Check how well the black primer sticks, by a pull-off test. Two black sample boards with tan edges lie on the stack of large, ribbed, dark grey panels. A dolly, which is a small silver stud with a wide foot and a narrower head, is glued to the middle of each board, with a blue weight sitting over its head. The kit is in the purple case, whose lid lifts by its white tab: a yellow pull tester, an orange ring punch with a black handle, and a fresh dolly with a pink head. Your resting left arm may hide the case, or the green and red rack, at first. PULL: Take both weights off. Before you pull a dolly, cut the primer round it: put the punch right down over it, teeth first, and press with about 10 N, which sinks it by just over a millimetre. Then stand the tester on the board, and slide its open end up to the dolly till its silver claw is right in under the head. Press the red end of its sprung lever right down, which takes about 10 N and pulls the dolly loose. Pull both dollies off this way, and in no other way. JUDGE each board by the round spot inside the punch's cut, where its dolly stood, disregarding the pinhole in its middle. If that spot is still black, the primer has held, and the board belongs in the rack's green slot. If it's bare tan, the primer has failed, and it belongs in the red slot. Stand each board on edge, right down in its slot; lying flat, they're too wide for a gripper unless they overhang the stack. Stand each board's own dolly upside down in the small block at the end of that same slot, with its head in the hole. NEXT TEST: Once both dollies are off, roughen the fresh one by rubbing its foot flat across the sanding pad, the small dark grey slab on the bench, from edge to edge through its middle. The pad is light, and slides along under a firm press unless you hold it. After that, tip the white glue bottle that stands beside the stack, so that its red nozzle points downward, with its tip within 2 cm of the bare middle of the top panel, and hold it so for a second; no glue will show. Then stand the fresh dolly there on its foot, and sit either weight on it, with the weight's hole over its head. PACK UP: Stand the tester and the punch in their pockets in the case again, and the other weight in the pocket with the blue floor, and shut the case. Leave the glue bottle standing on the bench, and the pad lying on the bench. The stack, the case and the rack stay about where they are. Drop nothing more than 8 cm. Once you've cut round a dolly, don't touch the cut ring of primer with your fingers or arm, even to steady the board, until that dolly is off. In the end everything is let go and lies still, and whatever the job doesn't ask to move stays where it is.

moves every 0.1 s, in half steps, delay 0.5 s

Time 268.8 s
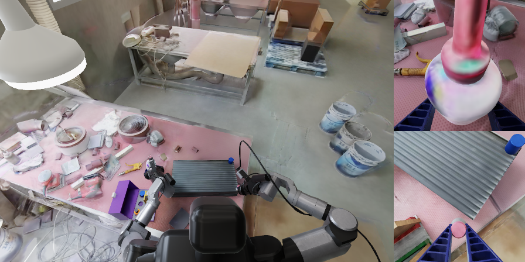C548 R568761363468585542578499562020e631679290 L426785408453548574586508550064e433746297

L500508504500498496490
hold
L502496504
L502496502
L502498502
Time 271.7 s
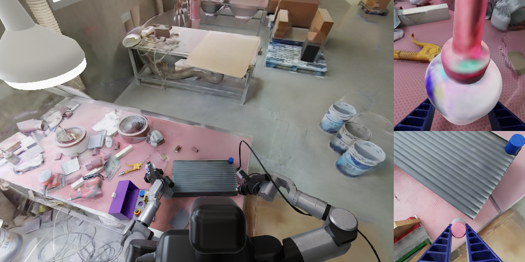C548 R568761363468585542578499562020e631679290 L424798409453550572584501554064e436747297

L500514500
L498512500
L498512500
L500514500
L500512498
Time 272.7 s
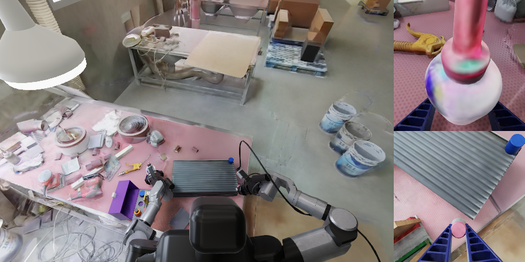C548 R568761363468585542578499562020e631679290 L423804409453551571583500555064e439747299

L500512500
L500510500
L500500500
L500500500
hold
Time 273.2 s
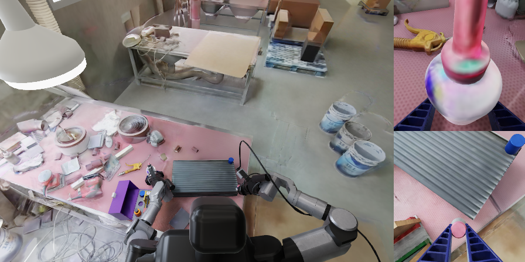C548 R568761363468585542578499562020e631679290 L424807409453551572583500555064e440747299

hold
hold
R476508517 L498502500500500500521
R452514533 L498502500502500500521
R446514536500502502490 L498500498500500500515
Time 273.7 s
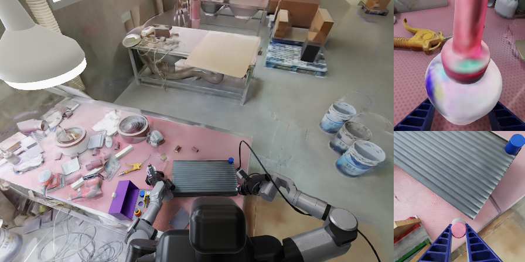C548 R568761363468585542578499562020e630680291 L424807409453551572584500555064e440747300

R450514537 L498504496
R447516539 L498504496
R450516537500502500490 L496504498
R450516537 L499484490
R446516538 L504466484
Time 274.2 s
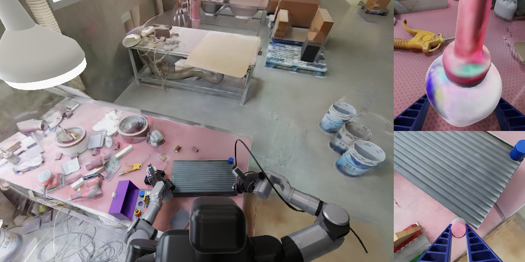C548 R560763368468585542579500561020e627685298 L424807410453551572584500555083e440747300

R450514535502502498490 L506462487
R454516535e456538537 L508454483
R450516537e452538537 L509440477500500502500
R448516537500502502490 L511436477
R449514539 L513438477
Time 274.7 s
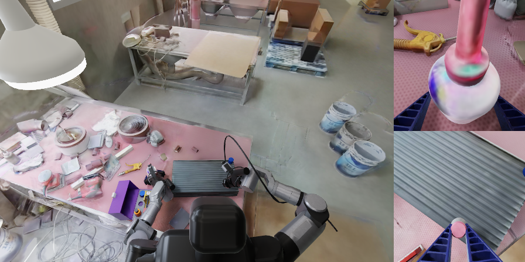C548 R546768378468585542580500561020e618695311 L424803408453551572584500555083e439747298

R452516537498502500490 L513436475
R452514537 L515436475
R471508523 L508462483
R471510523502502498490 L510462483
R458514532 L511450473
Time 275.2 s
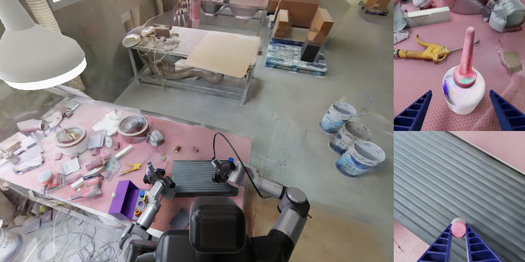C548 R533772387469585543581500559020e606703321 L427788403452551572584501555083e434748294

R446516532500502500490 L517436476
R471508525 L508462483
R493502509 L495466475490502495500
Re496508498 L484458460479504490500
Re496508498 L487456474489504493500
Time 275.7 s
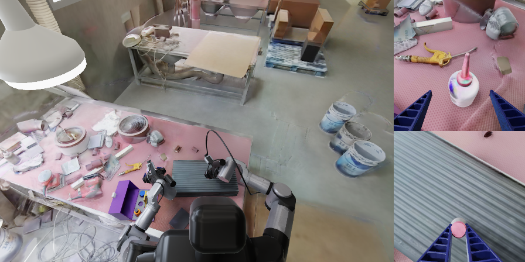C548 R522776394470585543581499558020e595706326 L430774398452551572584501555083e431748292

L477476475483504490500
L466494462469506485500
L448484460472500483500
L446490456472498483500
L443494453475488487500
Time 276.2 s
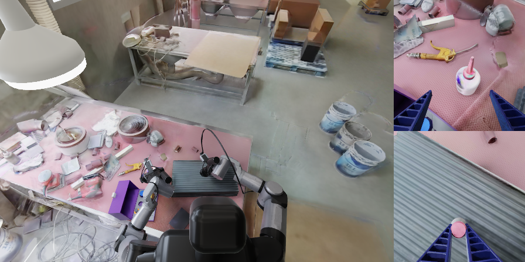C548 R519777398470585544582499557020e588708329 L429763391457559568585502553083e427745294

L441498451479480490500
L458502463485486492500
L452502465490480501500
L453510455490468497500e441436487
L447510454492464501500e449440486
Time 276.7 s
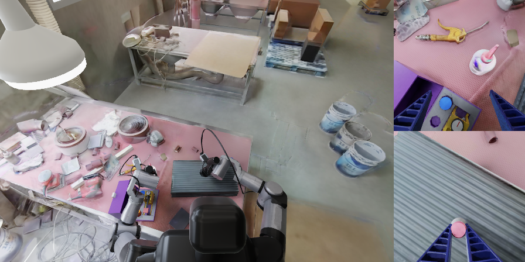C548 R519777398470585544582499557020e588708328 L418762380467581549585503552083e419737296

L452510461495464506500
L464512466499466506500
L465510468501466508500
L467510468501466508500e480456502
L469510472503466508500
